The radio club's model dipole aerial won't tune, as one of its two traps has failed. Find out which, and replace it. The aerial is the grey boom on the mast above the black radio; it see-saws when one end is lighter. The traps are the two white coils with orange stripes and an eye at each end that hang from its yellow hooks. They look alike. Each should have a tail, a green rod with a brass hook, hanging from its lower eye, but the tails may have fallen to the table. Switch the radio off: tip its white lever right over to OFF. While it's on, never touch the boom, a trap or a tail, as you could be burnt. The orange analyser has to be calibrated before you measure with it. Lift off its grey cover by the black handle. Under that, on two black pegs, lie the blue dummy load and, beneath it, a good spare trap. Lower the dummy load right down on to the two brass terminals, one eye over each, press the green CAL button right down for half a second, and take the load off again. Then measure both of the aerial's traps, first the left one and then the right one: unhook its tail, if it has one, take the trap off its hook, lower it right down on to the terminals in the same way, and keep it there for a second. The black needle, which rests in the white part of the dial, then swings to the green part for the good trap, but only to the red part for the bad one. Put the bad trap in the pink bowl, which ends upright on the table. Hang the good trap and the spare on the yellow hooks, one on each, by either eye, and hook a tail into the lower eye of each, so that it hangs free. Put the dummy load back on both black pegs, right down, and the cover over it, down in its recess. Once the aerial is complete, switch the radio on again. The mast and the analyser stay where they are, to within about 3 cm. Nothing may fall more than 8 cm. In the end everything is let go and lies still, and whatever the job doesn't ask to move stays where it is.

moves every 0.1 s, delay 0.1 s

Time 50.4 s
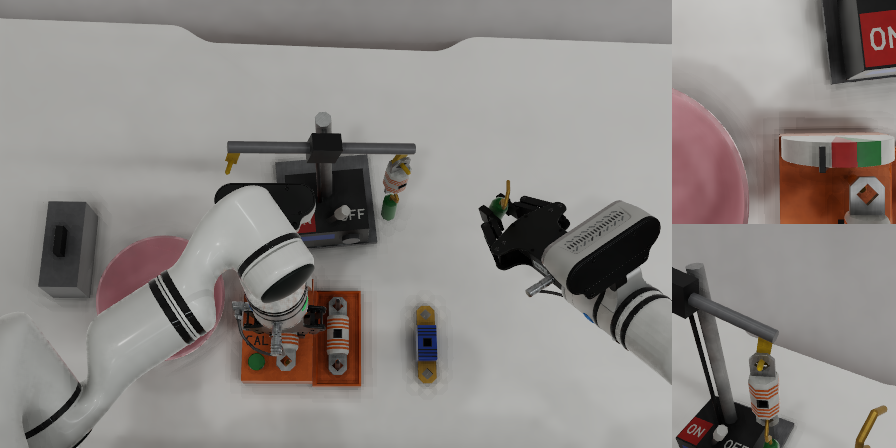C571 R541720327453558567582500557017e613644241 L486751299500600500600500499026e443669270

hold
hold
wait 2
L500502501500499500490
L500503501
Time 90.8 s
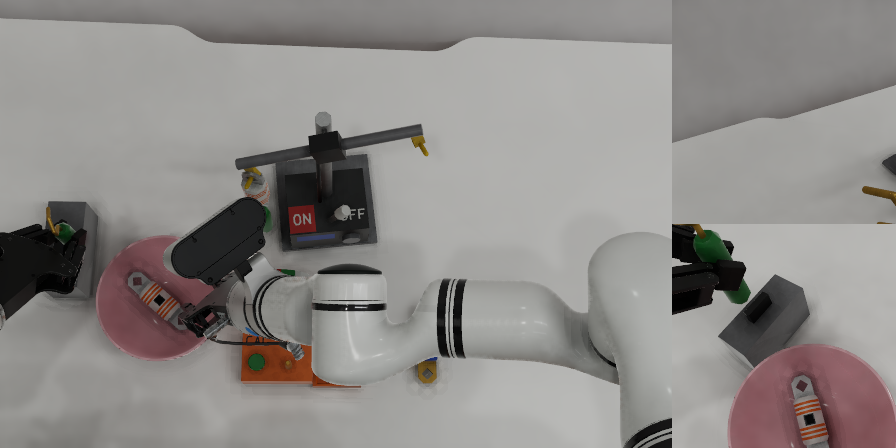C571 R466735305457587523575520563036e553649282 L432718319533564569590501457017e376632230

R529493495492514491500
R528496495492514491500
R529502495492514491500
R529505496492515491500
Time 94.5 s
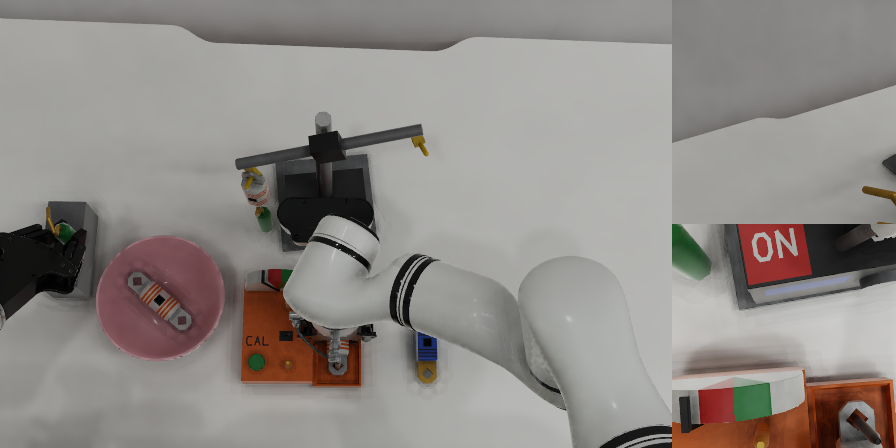C571 R500761299500600500600500500025e542654278 L432718319533564569590501457017e376632230

R501500501501500500475
R501500502500500500475
R500500501500500500474
R500489501
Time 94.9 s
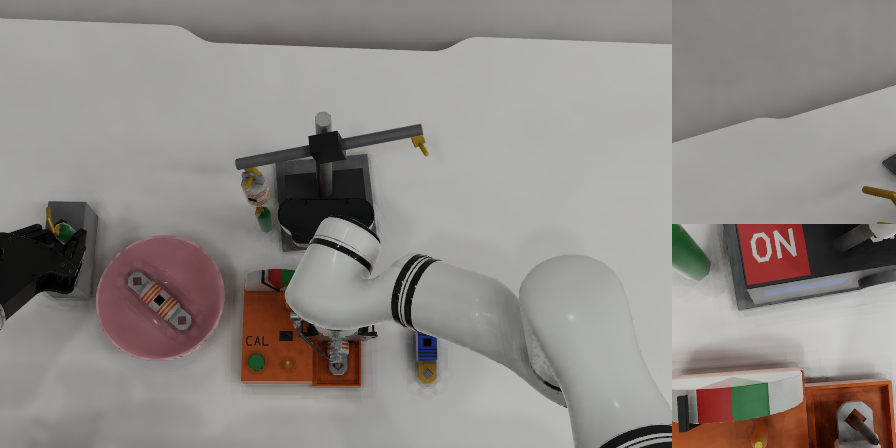C571 R501761300500600500600500500026e543653279 L432718319533564569590501457017e376632230

R500477500
R500472501
R500472501
R501470501501497501490
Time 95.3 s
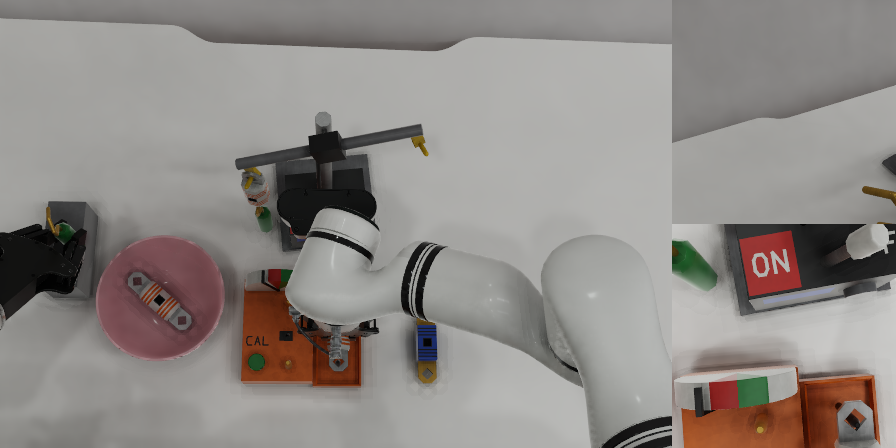C571 R501751299501600500600499500026e547648282 L432718319533564569590501457017e376632230

R503469502503494502490
R507475502505489504490
R510481502507485505490
R514485502508484504490e533484505
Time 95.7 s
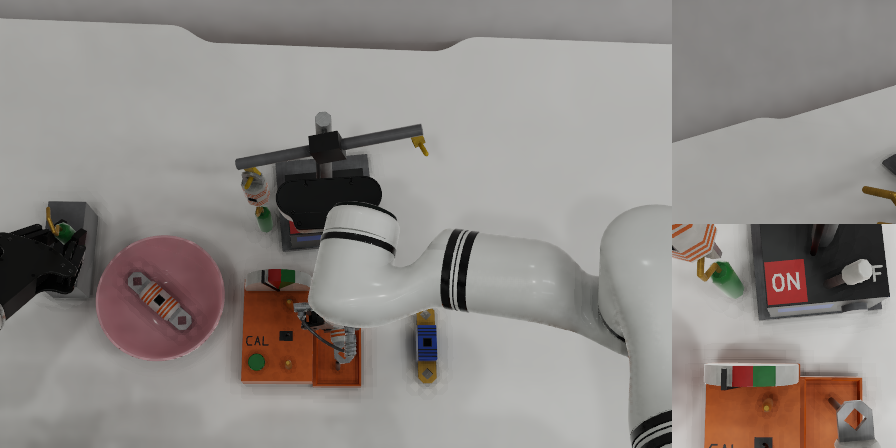C571 R503740300495600507599504515026e556642285 L432718319533564569590501457017e376632230

R513485501508483505490e532483503
R513484502508483505490
R514485502508483505490
R513485502508484505490
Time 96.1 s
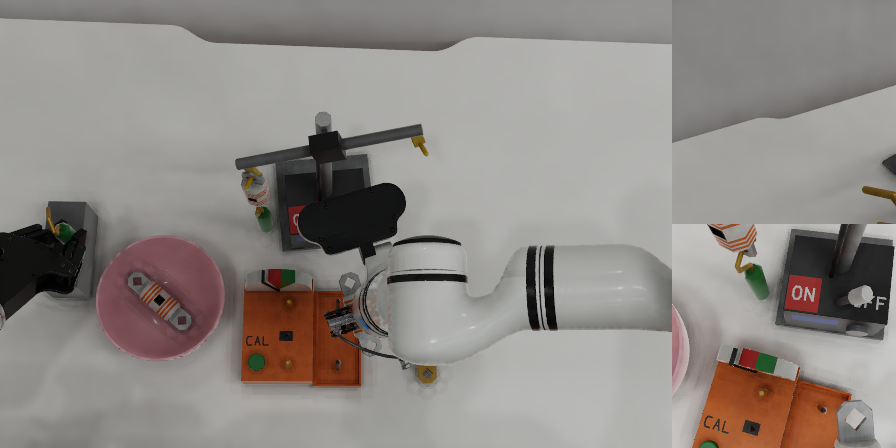C571 R507734301485597517591507540026e570636284 L432718319533564569590501457017e376632230

R514485501508485506490
R514485502508486507490
R515486503507487506490
R515484504508488508490
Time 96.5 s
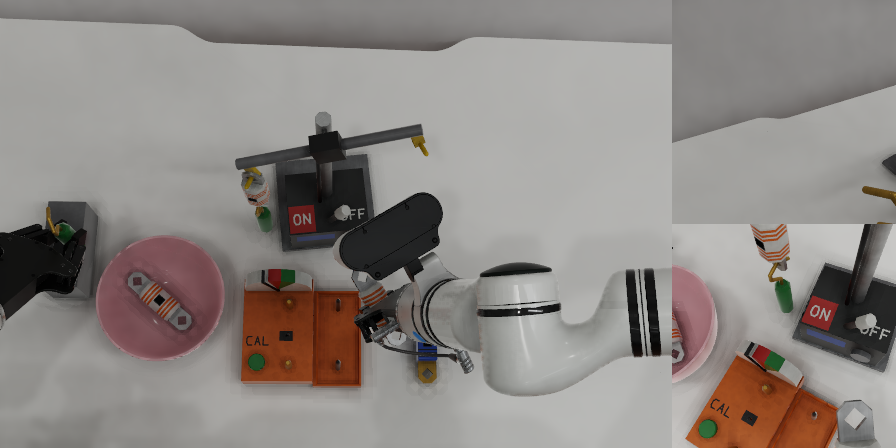C571 R513728302472593524580508560026e586632278 L432718319533564569590501457017e376632230

R516482505509488510490e548495470
R519482506510489511490e548494464
R518481508510490512490
R519481509510491513490
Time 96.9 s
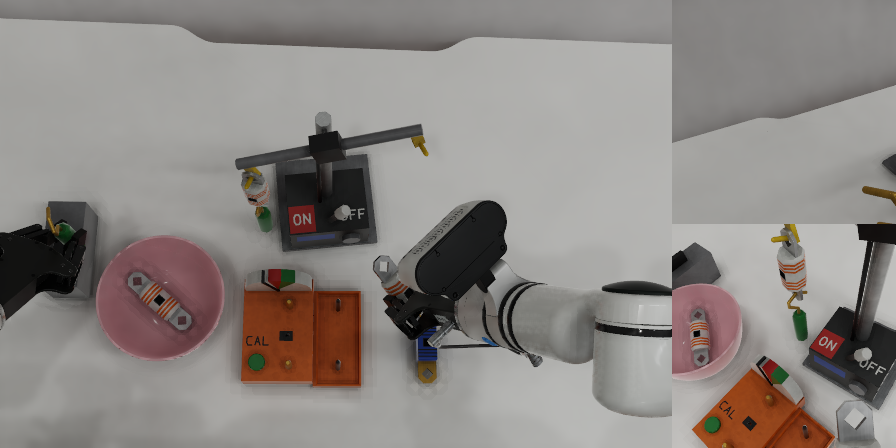C571 R518719305453583531565508576026e602627267 L432718319533564569590501457017e376632230

R520481510509494514490
R519484513510497513490
R515485515511499513490
R511489514511501512490
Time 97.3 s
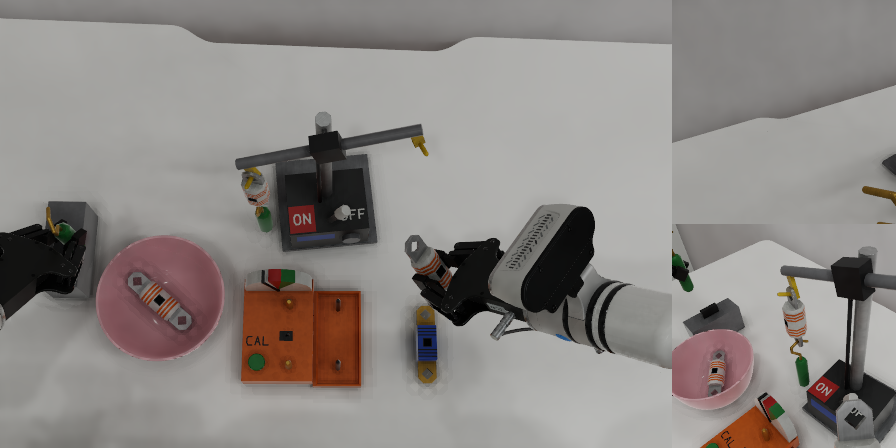C571 R524712309436566539557507582026e611623255 L432718319533564569590501457017e376632230

R509491515511504512490
R504493514510506511490
R502496513510507509490
R499497514510509509490
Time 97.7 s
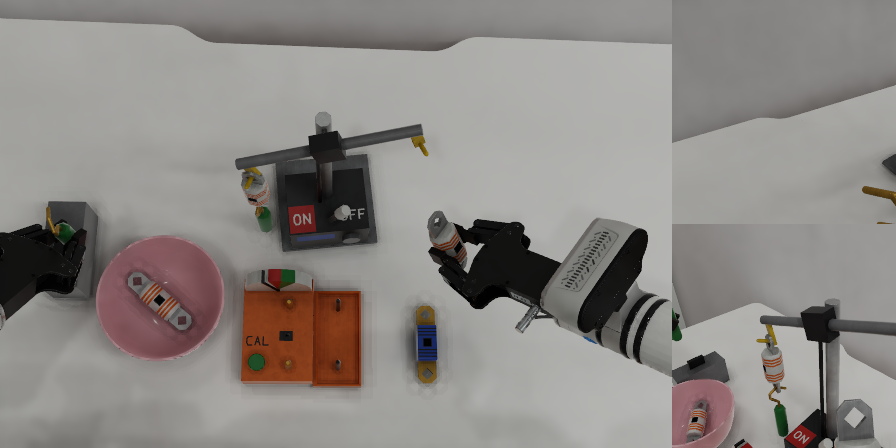C571 R527708315431549553561501579026e614634244 L432718319533564569590501457017e376632230

R499498515509511510490e496545470
R497499515509512510490e489549467
R496500516509514510490
R495500517510515509490
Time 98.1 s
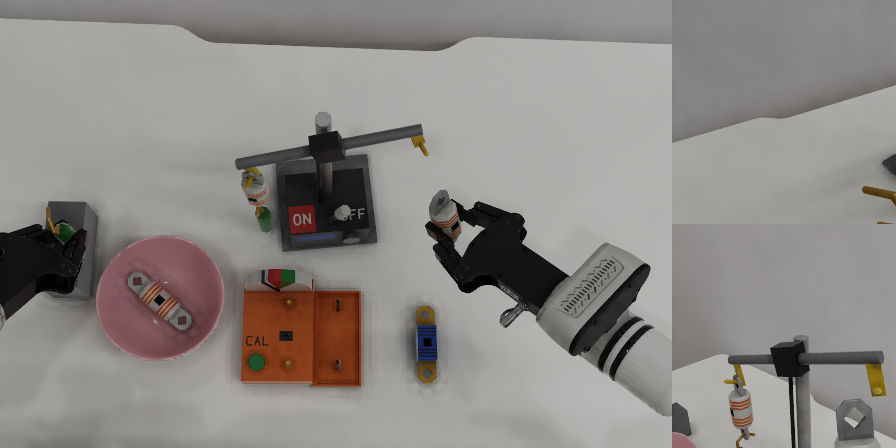C571 R526708322436531570573497568026e610653231 L432718319533564569590501457017e376632230

R495501517509515510490
R497500510505509507490
R497501509505508505490
R497499512507510505490
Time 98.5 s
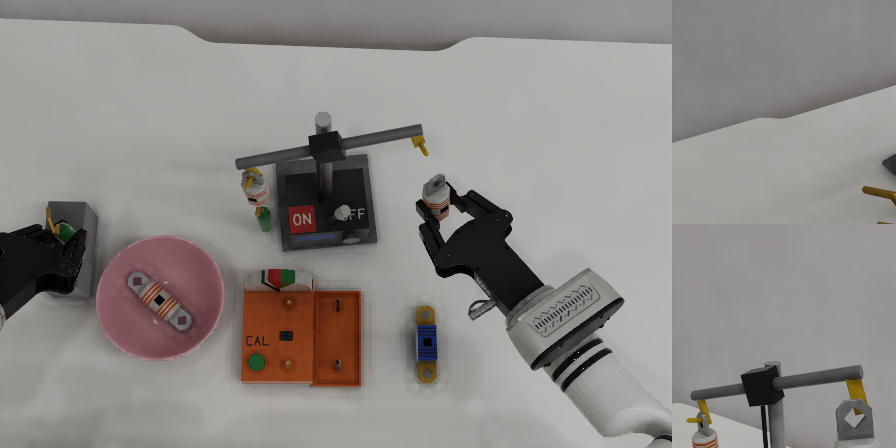C571 R525708327446517582583497556026e599669222 L432718319533564569590501457017e376632230

R496501510506509506490
R499500506503505504490e488509501
R499501504503504503490
R497500506504505503490
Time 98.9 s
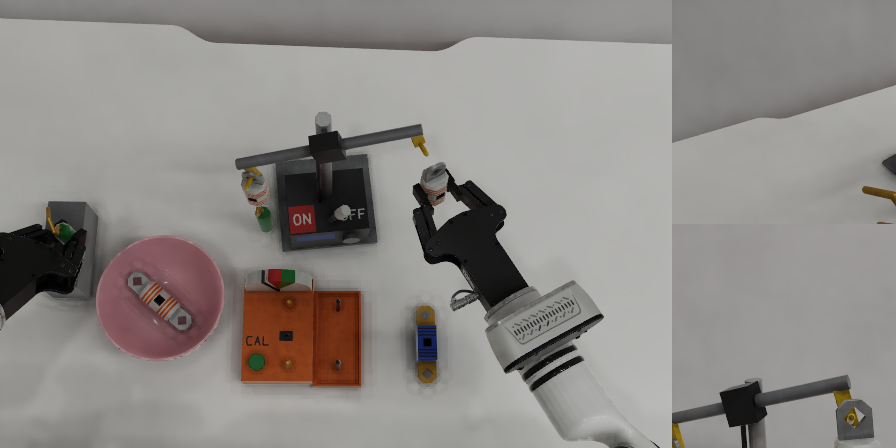C571 R524708330453508588588498547026e590676220 L432718319533564569590501457017e376632230

R496501507504506503490
R497500507504506504490
R498500507504506504490
R498500504503503502490
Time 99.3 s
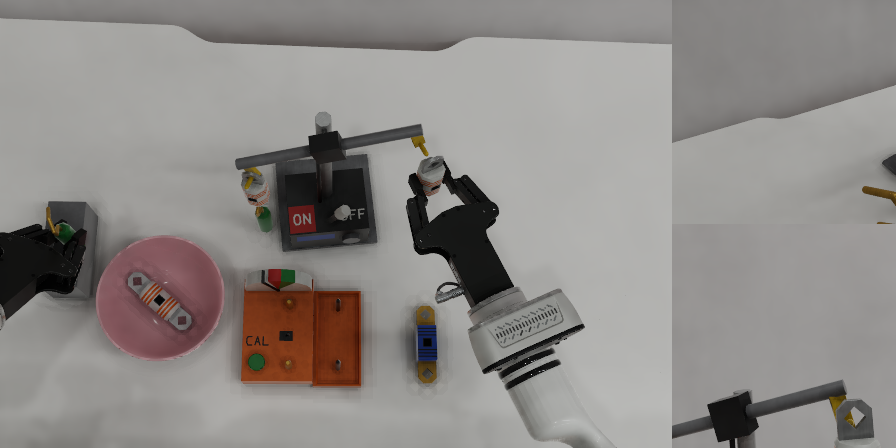C571 R523708333461501592592500539026e584679220 L432718319533564569590501457017e376632230

R498499501
hold
hold
hold
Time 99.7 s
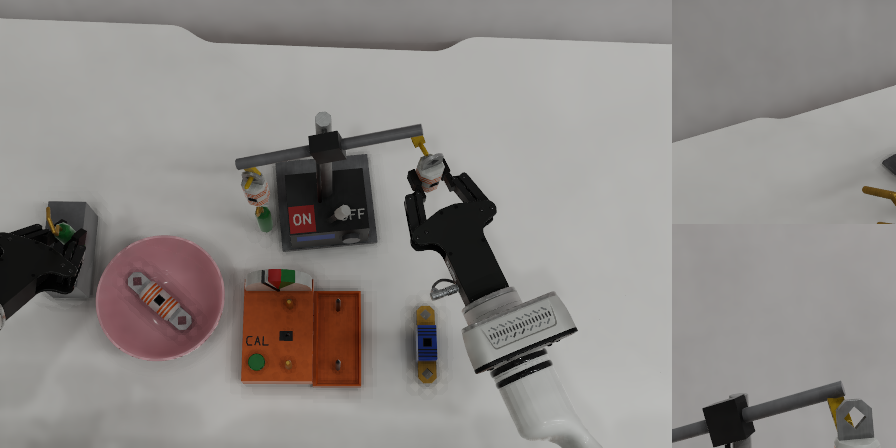C571 R523708333461500592592500539026e582681221 L432718319533564569590501457017e376632230

R498502502
R497504504
R496505506
R496505508
R496505511
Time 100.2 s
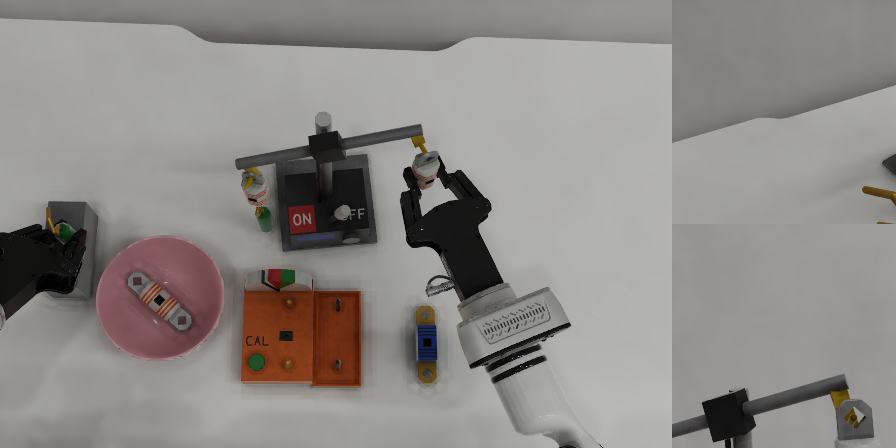C571 R521710335461500592592500539026e580681224 L432718319533564569590501457017e376632230

R496506513
R497505508
R499504503
R500502501 L515502497500503500490
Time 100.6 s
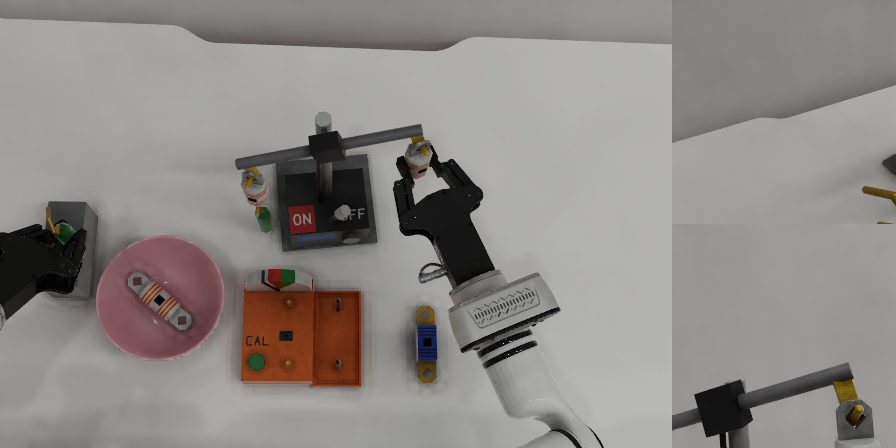C571 R521712339461499592592500539026e579682228 L432718319533564569590501457017e376632231

L530504495499507500490
Re504498505 L539504494500510499490
Re504498506 L526502497501507499490
R500501500499500500517 L526503497500506499490
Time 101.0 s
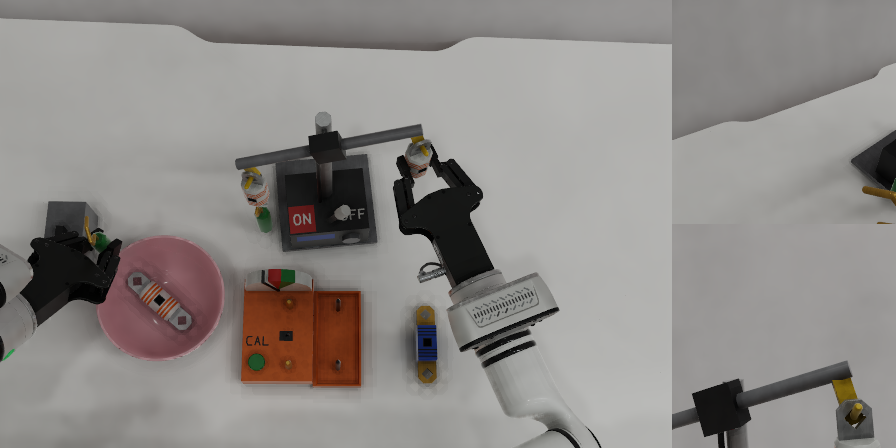C571 R520712339461499592592500539026e579682229 L443720316540564565585500448017e377635235

R500501500499500500517 L533503497500507500490
R501500500500500500514 L539503497500508500490
L527501498500506500490
L526500501500504500490
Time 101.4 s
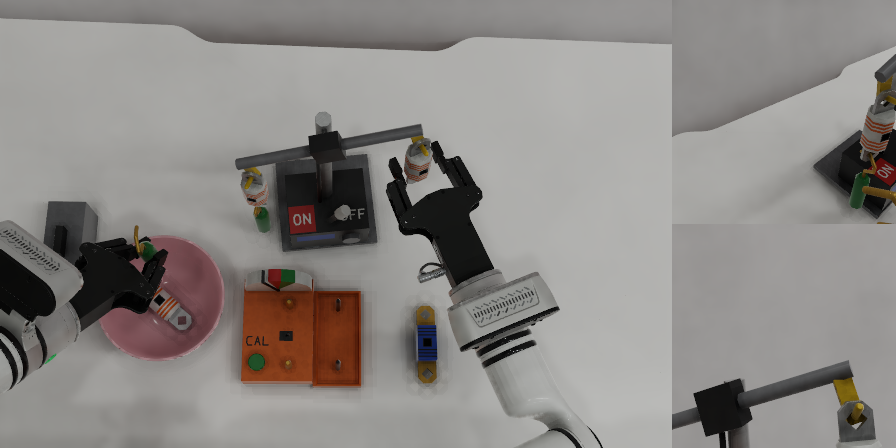C571 R520712339461499592592500539041e579681229 L455721315546565561580500440017e379638242

L531501503
L541499502500504499490
L527499501500503499490
R503500494 L525498505500500500490e511515515
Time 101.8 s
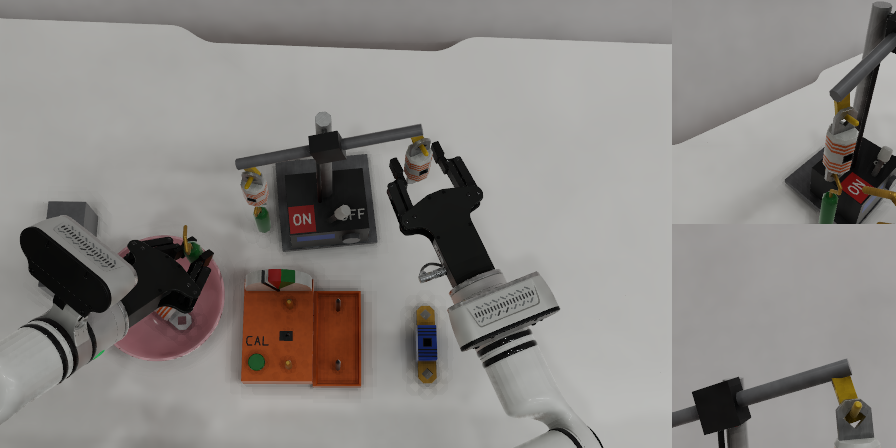C571 R520713339461500592592500539041e580681228 L467721315548565559578500437017e384643251

R507500487 L530498508500498500490
R509501484 L540495509500498498490
R506501490e508496496 L525497506
R508502492499499500500e512494500 L525498506500498500490
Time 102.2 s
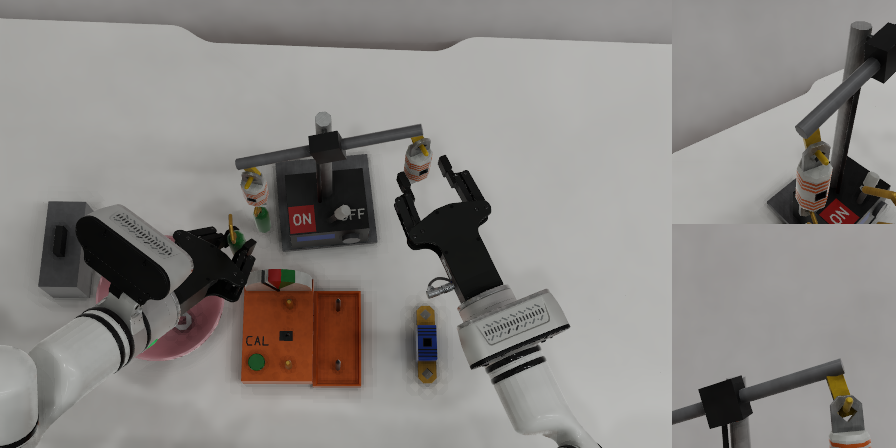C571 R523713334461500592592500539041e583680226 L478721318547565560580499439017e391650259

R511503491498498499500 L529500509500496500490
R512503491498498499500 L534498509500497499490
R513506492498497499494 L532501509500497500490
R514507494497496498494 L534503510500496500490
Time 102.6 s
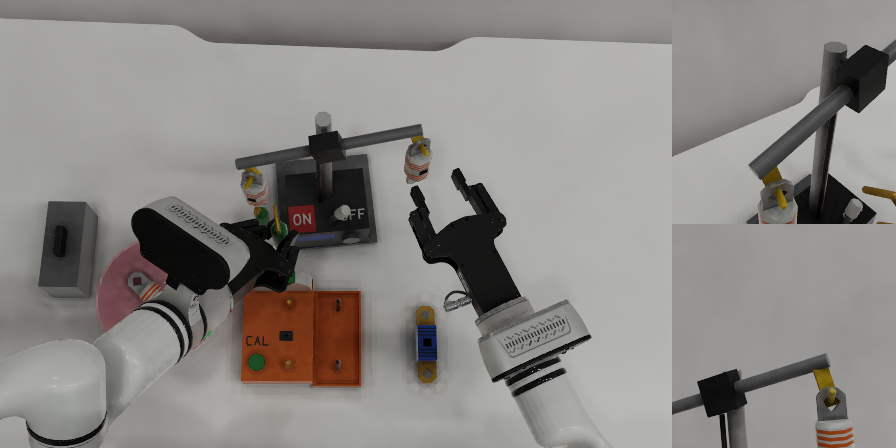C571 R527714330458502591591501542039e588677226 L489721321542565563583500444017e402656265

R510505497498497498500 L526502506
R509504498498496498500 L525502506500498500490
R511506498497495498500 L527505509500496501490
R515507500497495497500 L533506506e536518504
